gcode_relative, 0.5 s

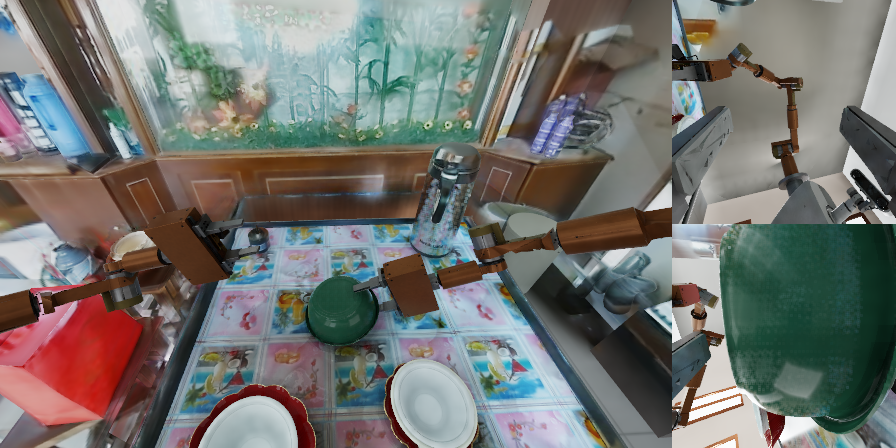R 783 -73 67, 0 91 -40, 0 -40 -91, 83. L 783 171 259, 1 -97 25, 0 25 97, 60. Base. Camera 399 1 597, 78 0 -62, 0 -100 0

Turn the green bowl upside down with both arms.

T1 G91 G1 X-1.7 Y3.9 Z-11.8 A-4.2 B-0.2 C0.2 S83.7
T2 G91 G1 X-0.2 Y0.0 Z0.0 A0.0 B0.0 C0.0 S59.7
